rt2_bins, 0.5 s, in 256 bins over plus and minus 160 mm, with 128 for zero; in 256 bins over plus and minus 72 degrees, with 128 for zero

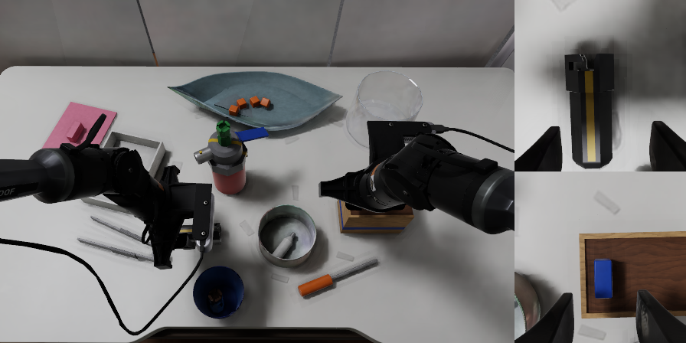R 275 -195 128, 31 0 -95, 0 -100 0, 35. L 241 91 59, 2 -29 -96, -100 -2 -1, 48. Camera 0 -28 706, 48 0 -88, 1 -100 0

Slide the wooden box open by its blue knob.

0 139 129 103 129 127 129 164 134 122 99 128 128 128 133
